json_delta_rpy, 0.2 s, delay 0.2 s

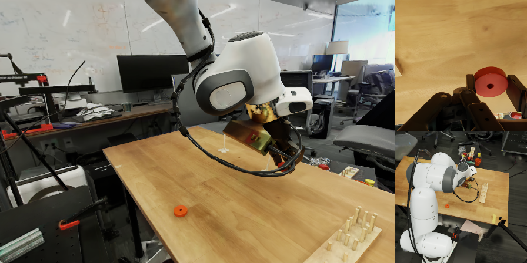R 650 -72 112, 41 -4 -91, 15 99 2, 35. Camera 206 -346 367, 51 80 -30, 84 -55 -5

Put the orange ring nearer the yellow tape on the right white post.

{"arm": {"position": {"x": 16.5, "y": 20.3, "z": 7.1}, "rotation": {"roll": 0.0, "pitch": -1.3, "yaw": 0.7}, "grip": 0.00}}
